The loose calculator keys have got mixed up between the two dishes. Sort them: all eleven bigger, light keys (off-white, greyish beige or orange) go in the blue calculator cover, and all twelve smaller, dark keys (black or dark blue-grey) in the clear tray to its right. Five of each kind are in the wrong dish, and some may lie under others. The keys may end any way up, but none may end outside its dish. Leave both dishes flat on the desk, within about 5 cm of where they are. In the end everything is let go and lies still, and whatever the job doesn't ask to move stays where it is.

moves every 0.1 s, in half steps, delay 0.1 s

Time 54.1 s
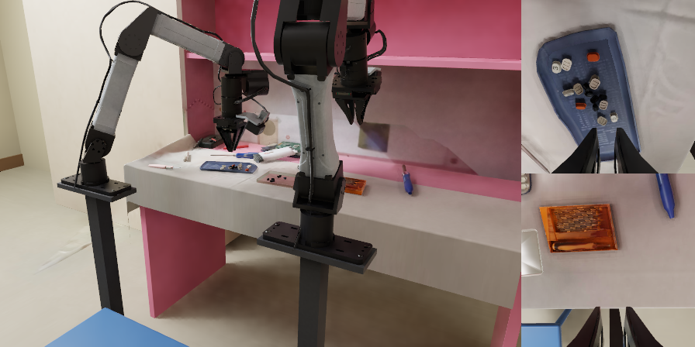C518 R553548485517595527586499449018 L480579539499600502447501415014

L500520488503616509500
L501526492499582504500
L501530496496550501500
L498530498494526501500
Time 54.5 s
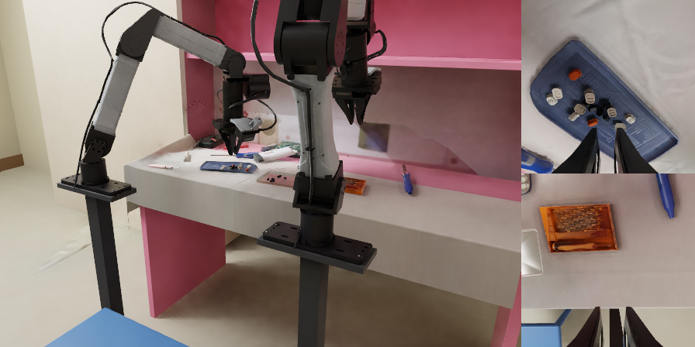C518 R553548485517595527586499449018 L480583540499600503416501446014

L497530495493514503500
L497522495494508501500
L497518495496504501500
L497510493
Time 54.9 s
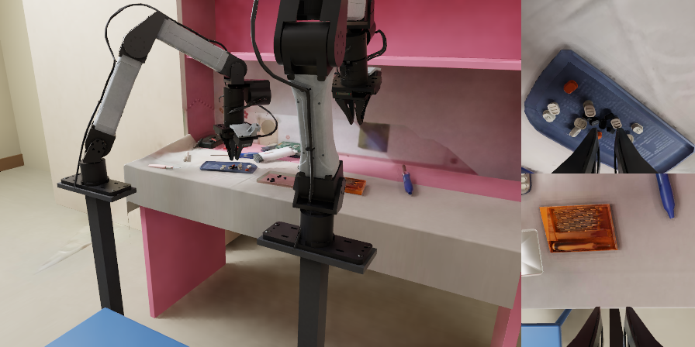C518 R553548485517595527586499449018 L481586540499600501413500451014

L495508493
L495506495
L495506495
L495506495
L495506495
L495506495
L497506495
L497504495
L497504495
L497504495
L497504495
L497504495
L499502496
L498502498
L499502496
L499502496
L499502496
L499502496
L497512495
L497520495
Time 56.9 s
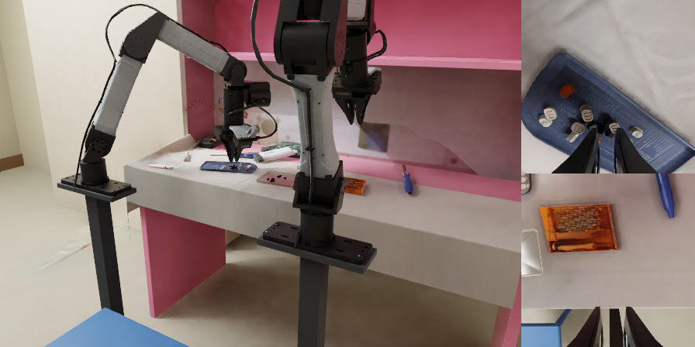C518 R553548485517595527586499449018 L481587539499600500413499451014

L497526495
L497530495
L497528495
L495524495
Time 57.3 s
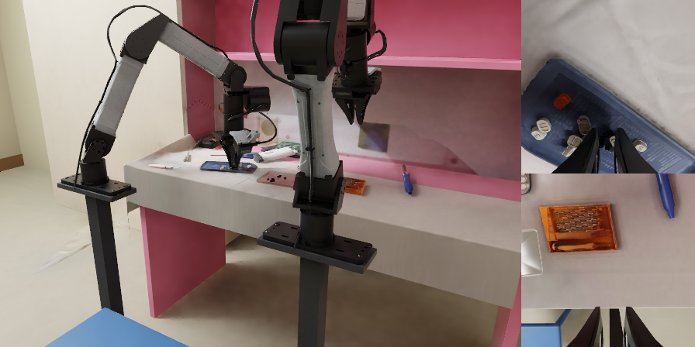C518 R553548485517595527586499449018 L480592539499600500413499451014

L495518495497500504500
L497516495
L497512495
L496510497
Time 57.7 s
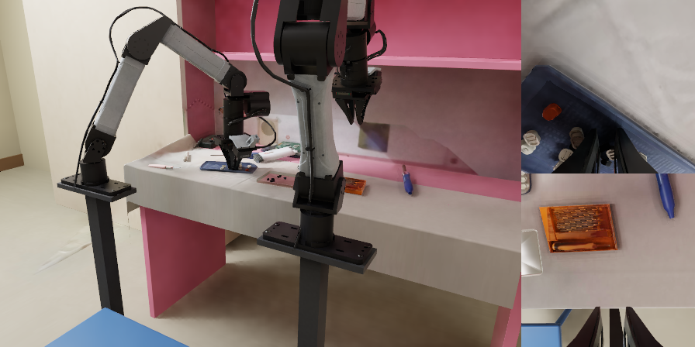C518 R553548485517595527586499449018 L480593539498600500413498452014

L498504498
L500498498498500500500
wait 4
L500502498500500500486
L498506498500500502486
L498506498500500502493
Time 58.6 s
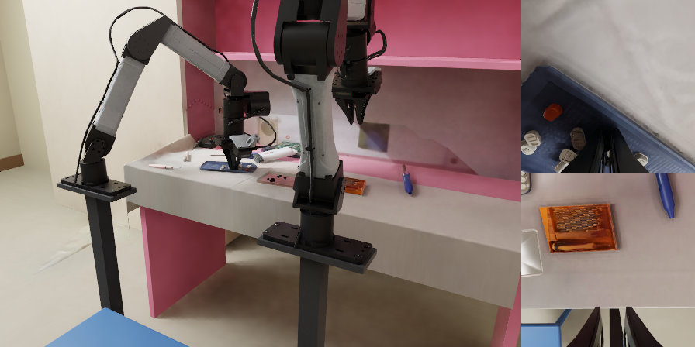C518 R553548485517595527586499449018 L480593539498600499413498451008

L498506498500500502493
L500494500500500498493
L504484501503500494493
L508466501504500490493
L512450502505500485493
L512414514511500486493
L508382526514500490493
L509376530514498492493
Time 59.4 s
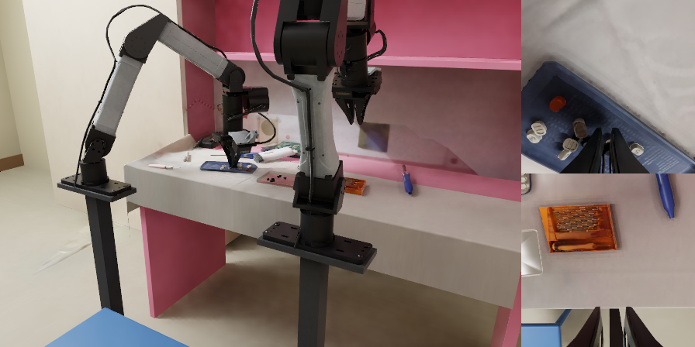C518 R553548485517595527586499449018 L479587539498600499413497452008

L514384535516498489493
L507406528514498490493
L504420523512500490493
L506474515505500495493
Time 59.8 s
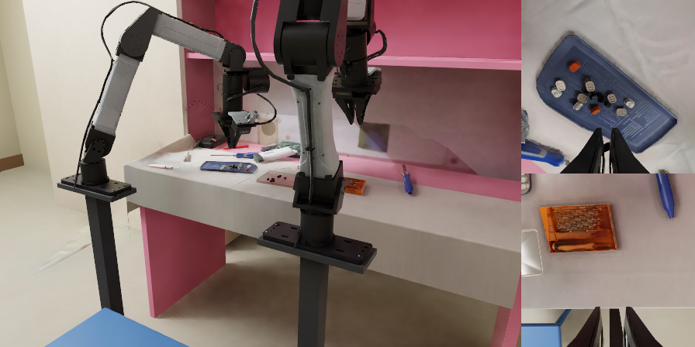C518 R553548485517595527586499449018 L479576541498600501413498451008

L507522507498502498493
L507528505
L500530502
L496518501
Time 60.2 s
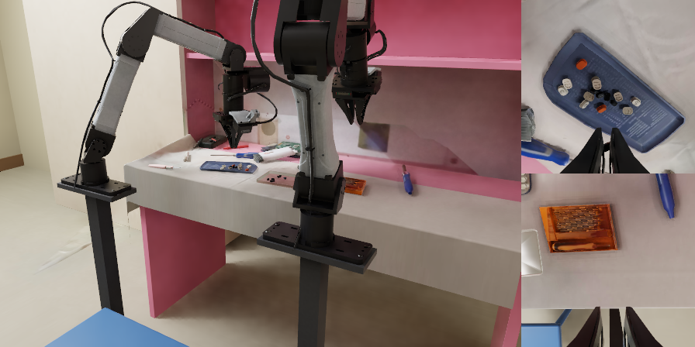C518 R553548485517595527586499449018 L480579542498600500413499451008

L498506502
hold
hold
hold
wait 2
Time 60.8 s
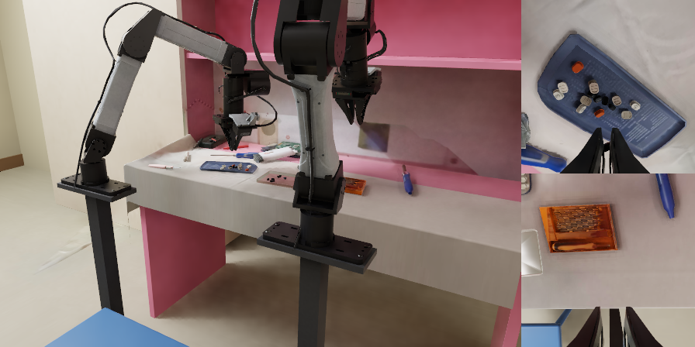C518 R553548485517595527586499449018 L480579542498600500413498452008

hold
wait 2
L531490487502494490493
L562480472505488483493
L584478449502466466493
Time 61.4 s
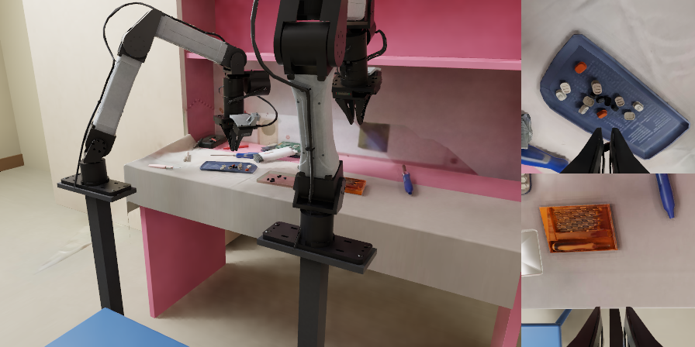C518 R553548485517595527586499449018 L482579542501600501414501450008

L601476428500450453493
L600486424493434448493
L594488427489424445493
L577518438485432457493
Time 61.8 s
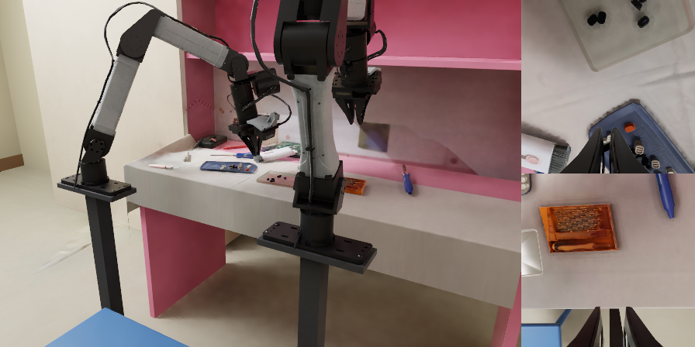C518 R553548485517595527586499449018 L502581533530595506432526431008

L556550447482442473493
L544542465487460484493
L546530477491474490493
L533500485497484491514
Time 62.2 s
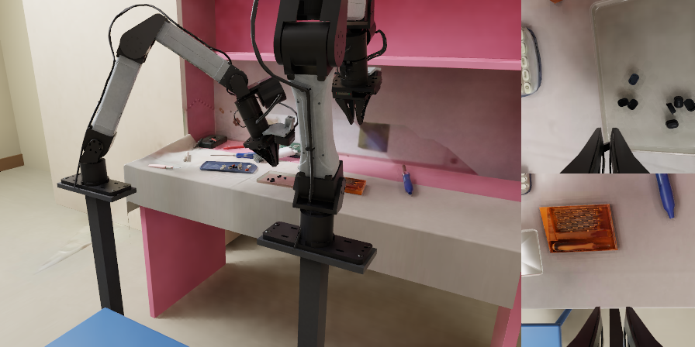C518 R553548485517595527586499449018 L511588527541591507452528417008

L528470489500490488508
L517450495500496486500
L504446499500500488500
L492416509496494489500
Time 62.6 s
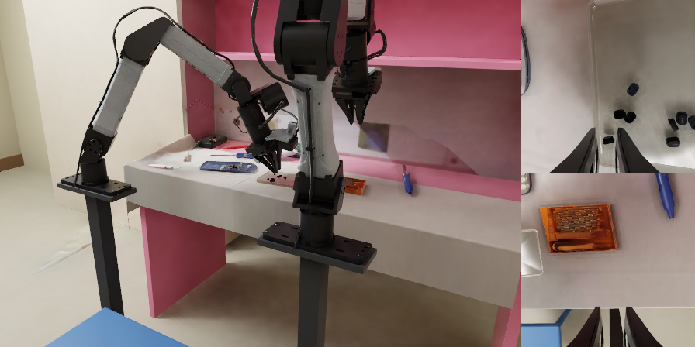C518 R553547485517595528586499449018 L511589526541591508455528415016

L481390515493488491500
L450392534487470506500
L431402547481452517500
L419432559483436530500
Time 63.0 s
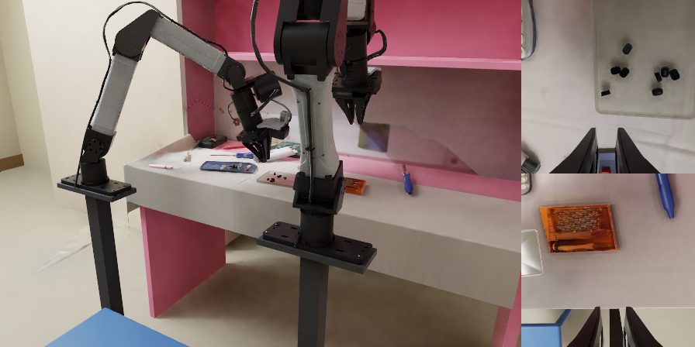C518 R553547485517595528586499449018 L498581530527596506461517409016

L416460563486428536500
L427470559493436531500
L438480554498444526500
L456510543503460517500
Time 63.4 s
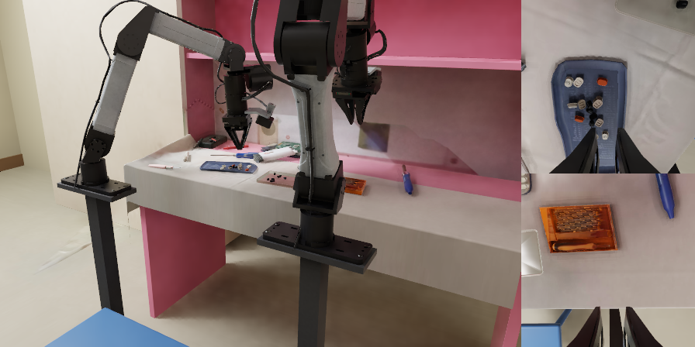C518 R553547485517595528586499449018 L482577539502600502490502401016

L472532536504472511500
L487544518499488506500
L495552505493498505500
L502542500494502501500
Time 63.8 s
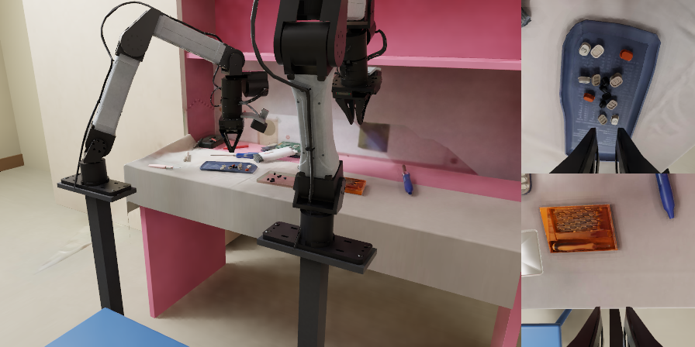C518 R553547485517595528586499449018 L479582543498600502499502400016

L502532498
L502520498
L502514500
L500508500
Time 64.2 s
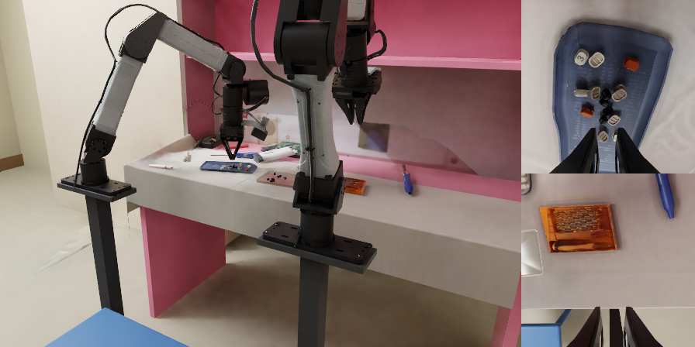C518 R553547485517595528586499449018 L480586543498600501498501400016

L500506500
L500504498
L500504498
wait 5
L500510498
L500516498498500500500
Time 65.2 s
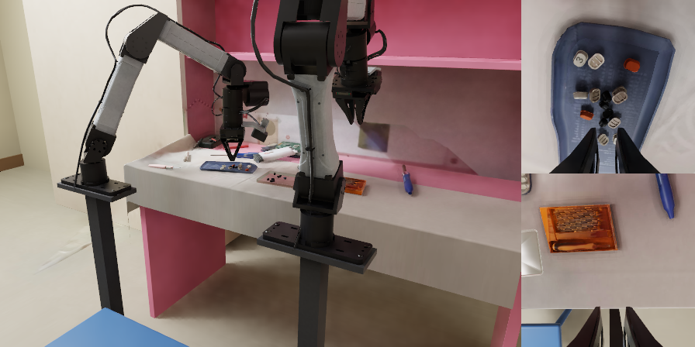C518 R553547485517595528586499449018 L480587543498600500498500400016

L501522496
L498522498
L498520498
L498516498
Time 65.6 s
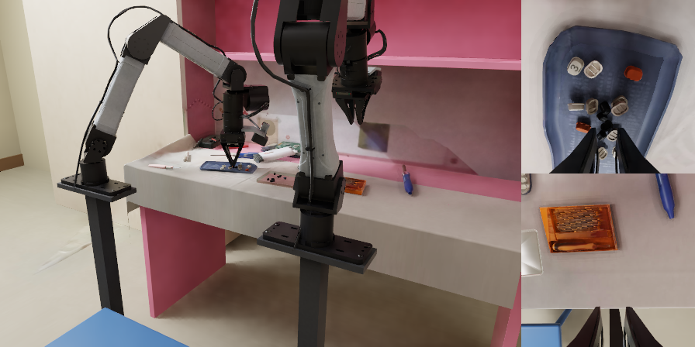C518 R553547485517595528586499449018 L480591543498600500498500400016

L498510500
L498508500
L500504500498500502485
L500504500498500502485
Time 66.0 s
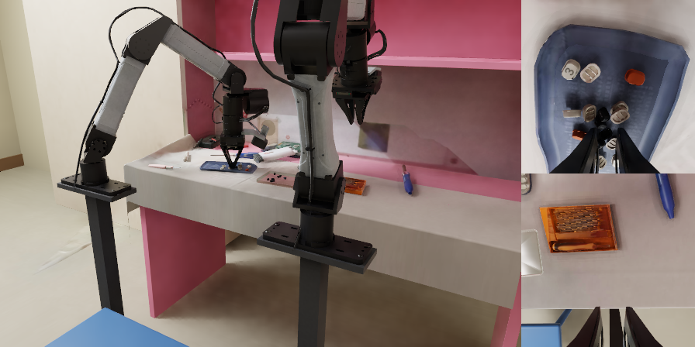C518 R553547485517595528586499449018 L479592543498600499498499400008

L500502500498500502493
L500502500500500502493
L504490501500500498493
L506480503503500496493
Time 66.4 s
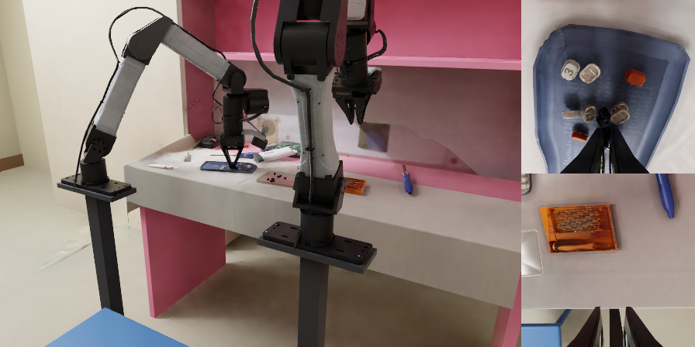C518 R553547485517595528586499449018 L479592543498600499498499400008

L510462504504500490493
L513444506507500485493
L510400512510496488493
L503360517514492492493
L510358522516492489493
L516374523517494485493
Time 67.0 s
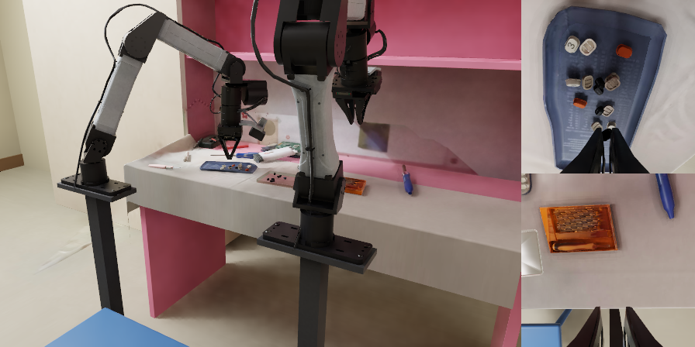C518 R553547485517595528586499449018 L478580543497600500499500400008

L508450512507498493493
L508516503498502500493
L506528503
L500528502
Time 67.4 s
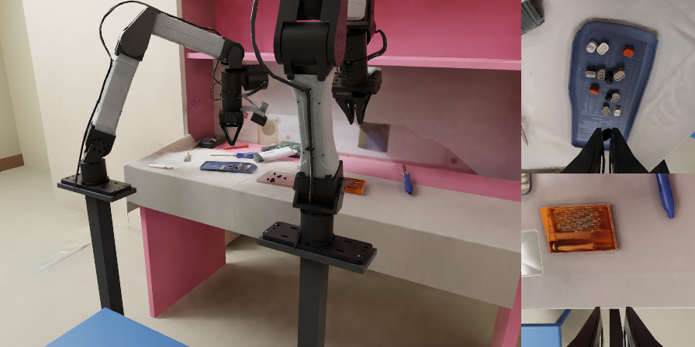C518 R553547485517595528586499449018 L479578544499600501499501400008

L498512502
hold
hold
hold
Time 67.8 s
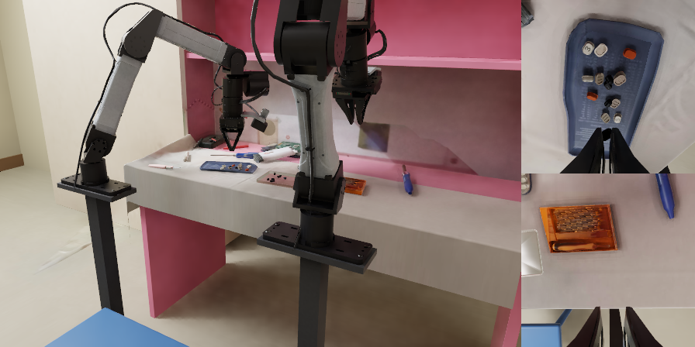C518 R553547485517595528586499449018 L479580544497600500499500400008

L519498481499496494493
L539500462500490490493
L569486441501474472493
L593472418501460456493
L596478413498446449493
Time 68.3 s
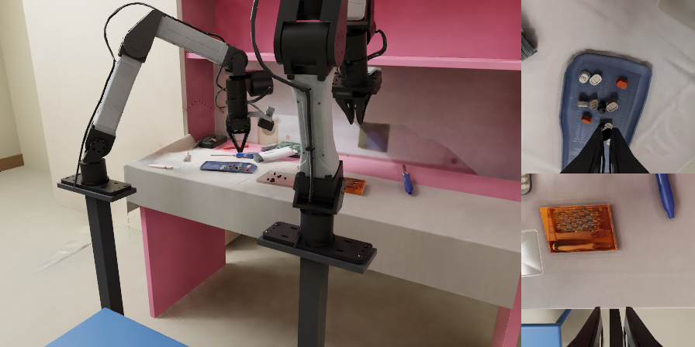C518 R553547485517595528586499449018 L490581538511599503506502400008

L593476418495438446493
L573508431491442460493
L552544442488450478493
L543536461490466486493
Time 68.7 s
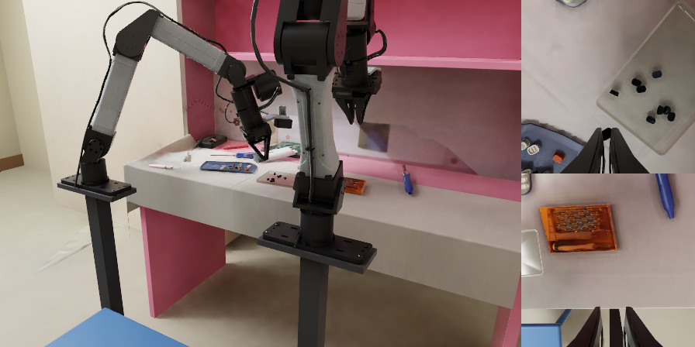C518 R553547485517595528586499449018 L505583527536593505529494405008

L545524473495478491493
L529496485499486492514
L526468492502490488509
L512454500502494486505
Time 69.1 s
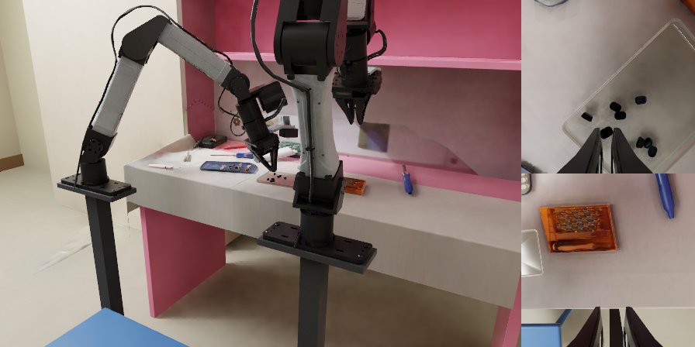C518 R553547485517595528586499449018 L509589524537593505537490407018

L501448504502498488500
L487418514498492489500
L476392522495486493500
L448396544487464506500
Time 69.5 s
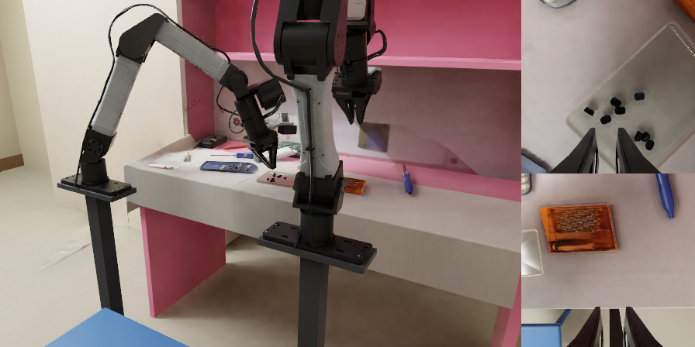C518 R553547485517595528586499449018 L504585525535594505539490408016

L433404560482444513500
L421436572485426526500
L416464575490416535500
L427472569497424528500
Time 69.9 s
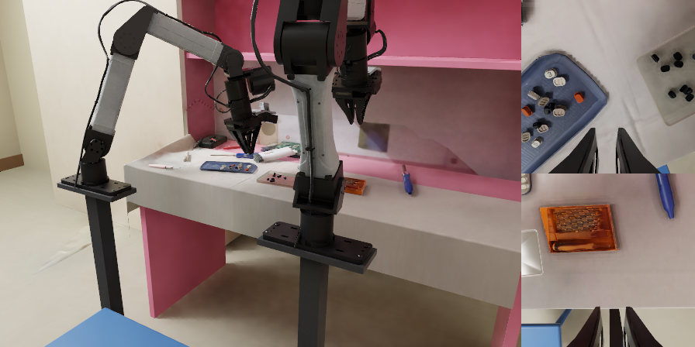C518 R553547485517595528586499449018 L487577534511599502567494426016

L438484567502432525500
L453510553503452517500
L468532543506466511500
L484542522501484506500
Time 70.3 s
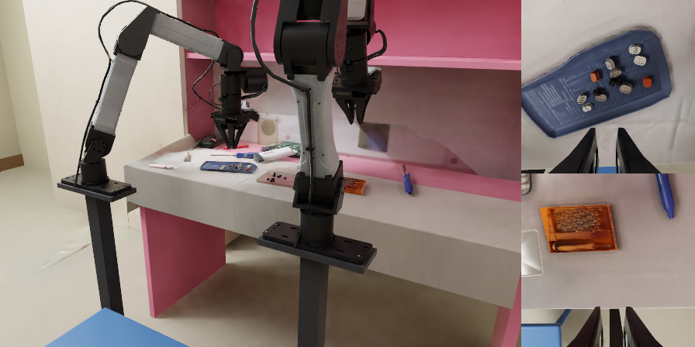C518 R553547485517595528586499449018 L479578543500600502585501447016

L493548507495496503500
L500538502
L500528502496502501500
L498518502
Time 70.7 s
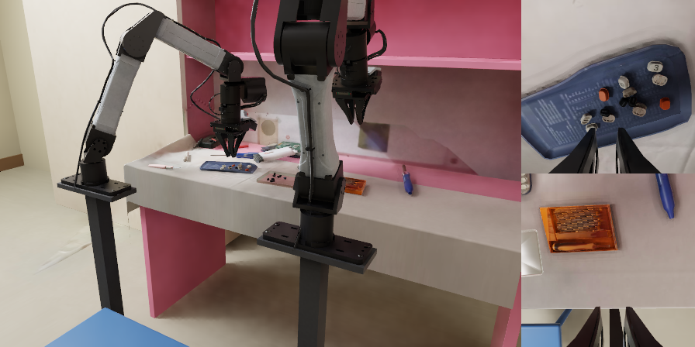C518 R553547485517595528586499449018 L478585544499600500586501449016

L498514502
L498508502
L498504502
hold
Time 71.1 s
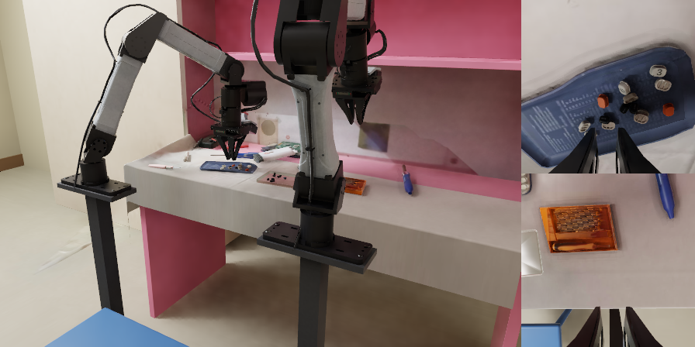C518 R553547485517595528586499449018 L478587544498600499586501449016

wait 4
L496506497500496502500
L493510495500492502500
L493514495498492500500
L495514495498494500500
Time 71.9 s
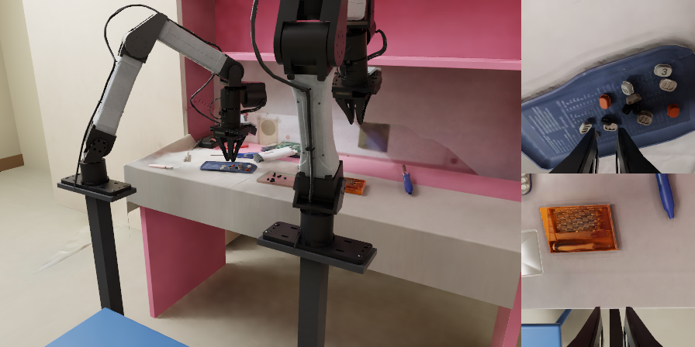C518 R553547485517595528586499449018 L477589544498600499586501449016

L498512498
L500512498
L500512498
L498512498
